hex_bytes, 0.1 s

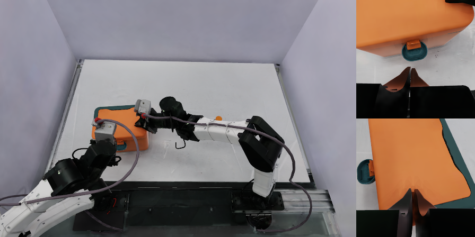R -140 769 447, -94 29 18, 14 -15 98, 0. L -214 762 337, 10 54 84, 99 0 -11, 0. Camera 940, 3 85 52, 100 -3 0

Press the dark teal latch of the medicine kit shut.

805803801800800800FFF800800800800800800FFF
